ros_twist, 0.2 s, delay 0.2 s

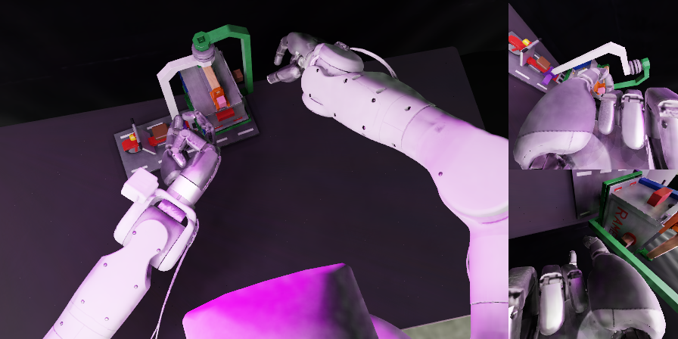R 657 -116 125, 12 44 -89, -81 56 17, 31, tips -50 -74 201, -47 -113 199, -28 -77 98, -6 -78 91, 12 -85 82. L 540 82 248, 99 14 0, 14 -94 30, 0, tips -40 93 189, -41 98 188, -26 79 99, -6 81 93, 13 87 83. Camera 172 34 1059, 29 -6 -96, -21 -98 0

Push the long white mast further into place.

right_twist: {linear: {x: 0.000, y: 0.000, z: 0.000}, angular: {x: 0.00, y: 0.00, z: 0.00}}
right_gripper: {position: 0.030}
right_thumb: {thumb_x: 0.000, thumb_y: 0.000, thumb_z: 0.000}
right_index: {index_x: 0.000, index_y: 0.000, index_z: 0.000}
right_middle: {middle_x: 0.000, middle_y: 0.000, middle_z: 0.000}
right_ring: {ring_x: 0.000, ring_y: 0.000, ring_z: 0.000}
right_little: {little_x: 0.000, little_y: 0.000, little_z: 0.000}
left_twist: {linear: {x: 0.089, y: 0.015, z: -0.015}, angular: {x: 0.00, y: 0.00, z: 0.00}}
left_gripper: {position: 0.000}
left_thumb: {thumb_x: 0.000, thumb_y: 0.000, thumb_z: 0.000}
left_index: {index_x: 0.000, index_y: 0.000, index_z: 0.000}
left_middle: {middle_x: 0.000, middle_y: 0.000, middle_z: 0.000}
left_ring: {ring_x: 0.000, ring_y: 0.000, ring_z: 0.000}
left_little: {little_x: 0.000, little_y: 0.000, little_z: 0.000}
